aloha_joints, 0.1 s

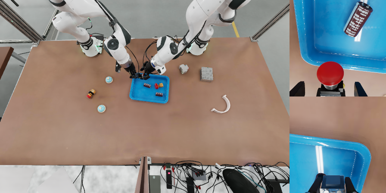R joints 41 13 10 -132 17 155 125, 346 -64 126, 0 26 -97, -100 -1 0, 37. L joints -17 24 -43 -129 -46 173 -99, 345 -14 138, 0 -57 -82, 100 3 -1, 75. Camera 816 24 948, -33 -1 -94, 0 100 -1
[-0.290, 0.421, -0.743, -2.249, -0.804, 3.027, -1.722, 0.86, 0.715, 0.231, 0.176, -2.304, 0.304, 2.713, 2.184, 0.42]

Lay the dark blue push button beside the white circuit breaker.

[-0.324, 0.473, -0.716, -2.219, -0.764, 3.062, -1.740, 0.39, 0.715, 0.230, 0.176, -2.304, 0.304, 2.713, 2.184, 0.00]
